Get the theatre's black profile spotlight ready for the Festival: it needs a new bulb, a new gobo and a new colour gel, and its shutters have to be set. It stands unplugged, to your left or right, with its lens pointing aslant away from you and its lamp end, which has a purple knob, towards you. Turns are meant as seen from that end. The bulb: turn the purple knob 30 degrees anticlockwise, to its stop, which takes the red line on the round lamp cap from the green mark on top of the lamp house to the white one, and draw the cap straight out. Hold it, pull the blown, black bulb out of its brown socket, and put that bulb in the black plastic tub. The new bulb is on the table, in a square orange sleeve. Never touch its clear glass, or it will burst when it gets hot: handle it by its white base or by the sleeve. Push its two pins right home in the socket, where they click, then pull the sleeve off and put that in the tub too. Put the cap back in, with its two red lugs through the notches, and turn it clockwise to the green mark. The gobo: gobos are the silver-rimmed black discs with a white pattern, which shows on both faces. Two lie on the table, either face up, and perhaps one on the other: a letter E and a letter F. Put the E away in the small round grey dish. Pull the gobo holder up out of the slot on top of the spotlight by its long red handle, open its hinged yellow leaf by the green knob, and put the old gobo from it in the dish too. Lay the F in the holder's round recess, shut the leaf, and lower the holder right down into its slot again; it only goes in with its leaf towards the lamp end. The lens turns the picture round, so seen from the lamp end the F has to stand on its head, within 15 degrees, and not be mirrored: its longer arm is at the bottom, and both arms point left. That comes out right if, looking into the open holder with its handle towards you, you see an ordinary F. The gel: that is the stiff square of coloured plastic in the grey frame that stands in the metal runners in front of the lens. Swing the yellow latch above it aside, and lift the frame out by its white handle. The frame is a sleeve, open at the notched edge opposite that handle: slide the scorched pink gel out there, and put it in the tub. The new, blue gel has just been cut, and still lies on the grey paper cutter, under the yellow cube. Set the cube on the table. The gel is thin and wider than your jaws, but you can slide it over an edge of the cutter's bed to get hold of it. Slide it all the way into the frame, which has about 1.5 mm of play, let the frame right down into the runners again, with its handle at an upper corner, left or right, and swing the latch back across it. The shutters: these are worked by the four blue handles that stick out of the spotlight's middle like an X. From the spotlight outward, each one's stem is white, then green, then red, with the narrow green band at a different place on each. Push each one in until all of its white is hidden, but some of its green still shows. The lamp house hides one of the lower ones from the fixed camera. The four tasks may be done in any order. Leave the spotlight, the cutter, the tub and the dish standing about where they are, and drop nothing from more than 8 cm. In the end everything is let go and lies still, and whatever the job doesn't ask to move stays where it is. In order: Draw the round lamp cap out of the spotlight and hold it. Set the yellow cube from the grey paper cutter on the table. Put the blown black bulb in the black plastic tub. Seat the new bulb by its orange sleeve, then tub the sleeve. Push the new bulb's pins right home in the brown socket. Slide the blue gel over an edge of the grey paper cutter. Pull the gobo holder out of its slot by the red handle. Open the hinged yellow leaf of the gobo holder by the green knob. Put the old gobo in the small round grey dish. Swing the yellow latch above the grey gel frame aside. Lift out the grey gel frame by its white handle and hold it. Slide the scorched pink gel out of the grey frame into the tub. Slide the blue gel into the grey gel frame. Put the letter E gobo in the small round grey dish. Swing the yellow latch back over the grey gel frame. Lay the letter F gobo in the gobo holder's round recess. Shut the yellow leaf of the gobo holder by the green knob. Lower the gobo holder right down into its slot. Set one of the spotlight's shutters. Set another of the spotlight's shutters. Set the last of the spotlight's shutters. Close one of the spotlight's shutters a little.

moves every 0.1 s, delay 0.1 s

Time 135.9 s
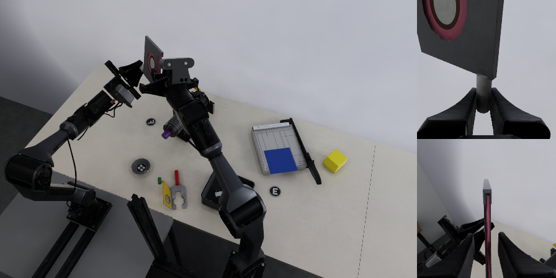C554 R469651421451518585585530543027 L452668448572469562538592502015

R500500500500501500473
R500500500500500500487
hold
hold
